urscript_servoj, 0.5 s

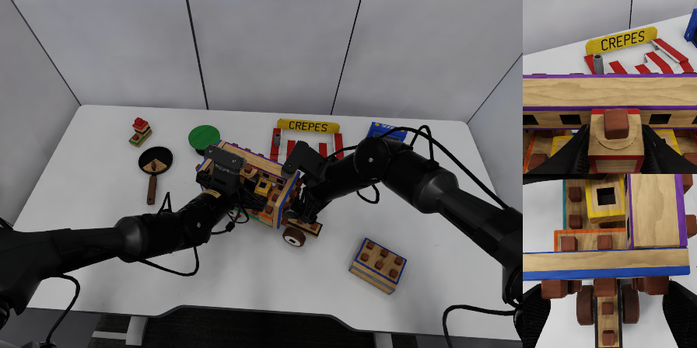R joints 26 100 -72 26 45 -55, 338 -58 154, 19 46 -86, 91 -40 -1, 77. L joints -43 97 -48 -53 -23 42, 376 47 157, 79 -34 -50, -39 -92 1, 31. Camera 20 -8 695, 56 4 -83, 7 -100 0
servoj([0.4607, 1.7467, -1.2481, 0.4489, 0.7921, -0.9564]) # right
rq_move(57) # right
servoj([-0.7583, 1.6975, -0.8432, -0.9178, -0.3943, 0.7262]) # left
rq_move(175) # left

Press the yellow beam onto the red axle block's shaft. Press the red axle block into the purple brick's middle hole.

servoj([0.4599, 1.7447, -1.2444, 0.4508, 0.7915, -0.9632]) # right
rq_move(28) # right
servoj([-0.7594, 1.6974, -0.8440, -0.9228, -0.3942, 0.7292]) # left
rq_move(133) # left
